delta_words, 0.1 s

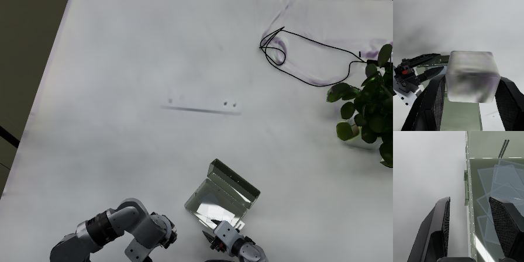R 54 1022 153, -67 50 55, 64 1 77, 36. L -66 865 123, 14 98 15, -72 -1 70, 43. Camera 1057, 1 91 42, 100 -2 0

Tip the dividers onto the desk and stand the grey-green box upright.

R left 1 down 4 near 1 tipaway 0 close 1 L right 0 close 16
